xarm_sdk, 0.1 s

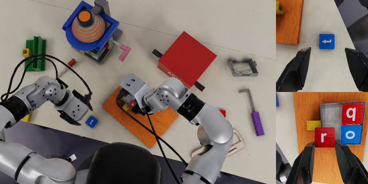R 242 8 58, -1 35 -94, 86 -48 -19, 29. L 181 160 47, -24 -53 -81, -91 42 -1, 52. Camera 85 -28 911, 23 5 -97, 21 -98 0
right.set_servo_cartesian([242.4, 8.4, 58.0, -168.7, -17.0, 57.5])
right.set_gripper_position(305)
left.set_servo_cartesian([180.8, 160.4, 46.7, -179.4, -35.5, -115.0])
left.set_gripper_position(538)

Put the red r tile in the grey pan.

right.set_servo_cartesian([246.9, 10.1, 63.4, -170.3, -18.1, 58.0])
right.set_gripper_position(180)
left.set_servo_cartesian([180.8, 160.4, 46.7, -179.4, -35.5, -114.9])
left.set_gripper_position(547)
